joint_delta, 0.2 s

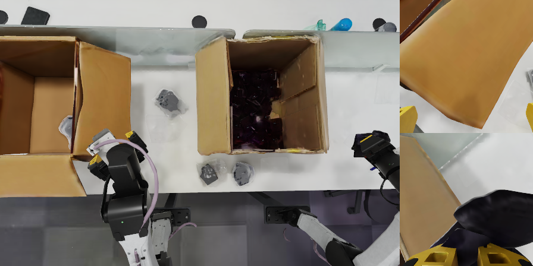R joints -19 84 113 -80 -3 22, 313 -365 363, 62 -14 -77, -53 -80 -28, 13. L joints 9 78 100 -72 -25 -18, 302 386 348, 51 51 -69, 62 -78 -11, 93. Camera 294 172 984, 8 -5 -100, -1 -100 5

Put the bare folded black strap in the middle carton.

R607524609509547427487 L369427406441455364501
